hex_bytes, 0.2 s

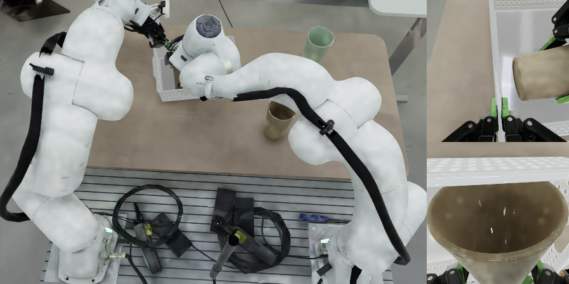R -84 1068 800, -25 92 31, -96 -20 -18, 75. L -140 1060 881, 58 82 -1, 9 -7 -99, 8. Camera 1123, 2 90 43, 100 -2 0

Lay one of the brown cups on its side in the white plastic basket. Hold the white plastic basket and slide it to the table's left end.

8548658DD80080080094D800800800800800800FFF
